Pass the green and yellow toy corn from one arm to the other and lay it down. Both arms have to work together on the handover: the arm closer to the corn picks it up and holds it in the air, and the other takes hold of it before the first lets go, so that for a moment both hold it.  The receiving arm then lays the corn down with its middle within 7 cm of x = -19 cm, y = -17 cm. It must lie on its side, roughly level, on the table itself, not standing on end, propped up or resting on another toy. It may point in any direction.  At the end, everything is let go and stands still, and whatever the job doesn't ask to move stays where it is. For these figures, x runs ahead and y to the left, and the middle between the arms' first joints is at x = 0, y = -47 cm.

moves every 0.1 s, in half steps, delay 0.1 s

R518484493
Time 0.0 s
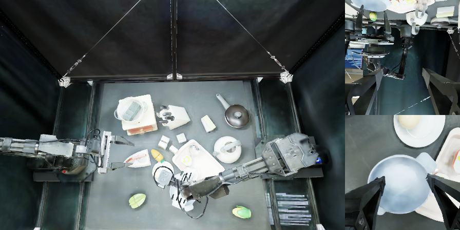C570 R500749257474596509542503591063 L458708284599515496503506600064

R535466486499498498500
R554452474495500497500
R565446465492500496500
R559456467492500496500
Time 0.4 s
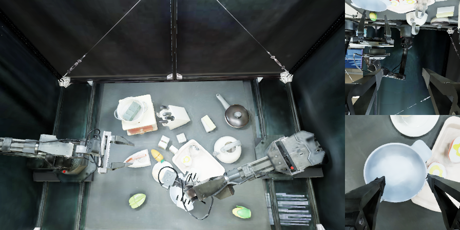C570 R507746255477597509542502591063 L458708284599515496503506600064

R561464471495500497500
R569470467493500495500
R573472463493500495500
R578478462495498494500
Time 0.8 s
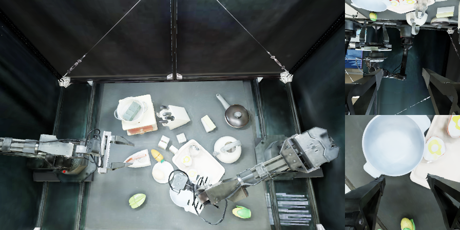C570 R518741251481598506542503591063 L458708284599515496503506600064

R579484464495496494500
R577488465495494494500
R577492465496494495500
R577494465496494495500
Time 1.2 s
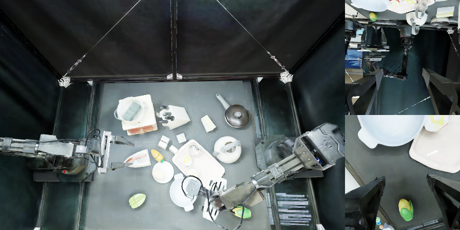C570 R532739245486599503540503592063 L458708284599515496503506600064

R580496465498492494500
R580500465496490493500
R579502467498490491500
R577506468498492491500
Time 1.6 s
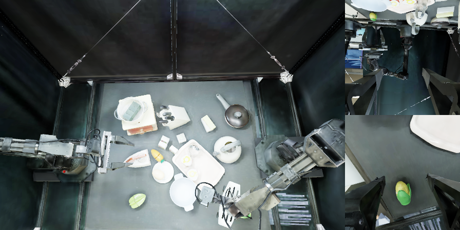C570 R545739240490599501536502593063 L458708284599515496503506600064

R579508467499490493500
R576508469499490493500
R568508470499490493500
R556508477501494492500
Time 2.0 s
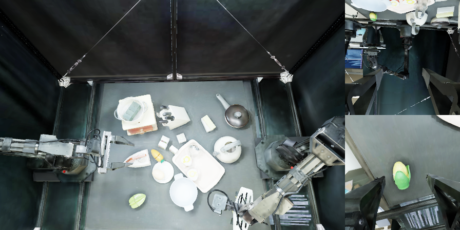C570 R558741235495600501530501595063 L458708284599515496503506600064

R546508480502496493500
R539506484502496496500
R533506486502496496500
R525504490
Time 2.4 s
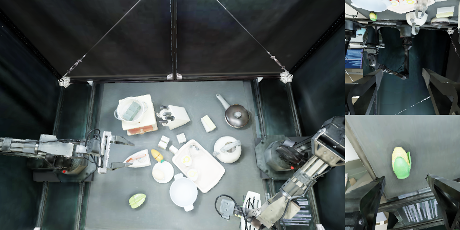C570 R565742232498600501527499596063 L458708284599515496503506600064

R519504492
R519504492500498497500
R521504491
R521504491500496497500
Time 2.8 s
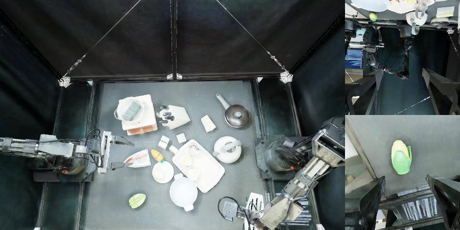C570 R568743231500600502526498596063 L458708284599515496503506600064

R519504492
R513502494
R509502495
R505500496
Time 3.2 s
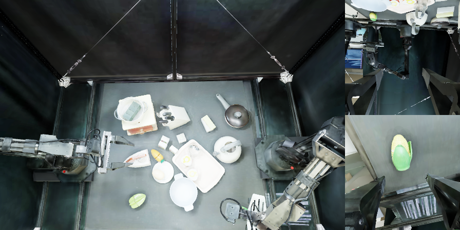C570 R571743230501600502525498597063 L458708284599515496503506600064

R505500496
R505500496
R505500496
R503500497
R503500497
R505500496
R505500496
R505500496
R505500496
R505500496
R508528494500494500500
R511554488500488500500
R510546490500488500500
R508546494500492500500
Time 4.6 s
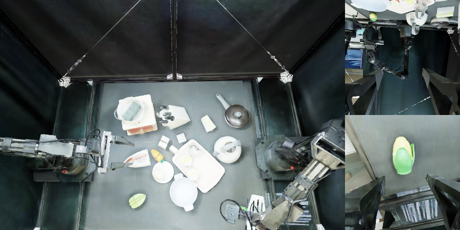C570 R571748229500600501522499598063 L458708284599515496503506600064

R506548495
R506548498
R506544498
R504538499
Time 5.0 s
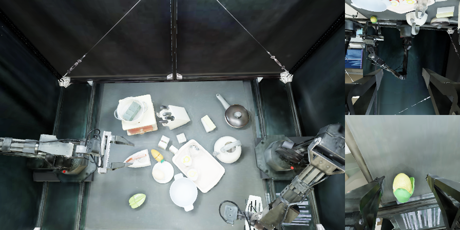C570 R571755228500600501520499598063 L458708284599515496503506600064

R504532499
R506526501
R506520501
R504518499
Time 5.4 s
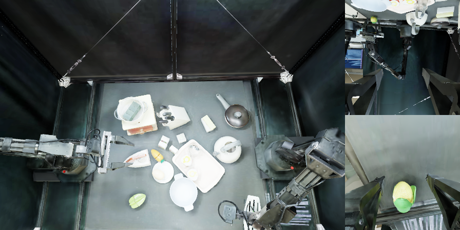C570 R571759228500600501520499598063 L458708284599515496503506600064

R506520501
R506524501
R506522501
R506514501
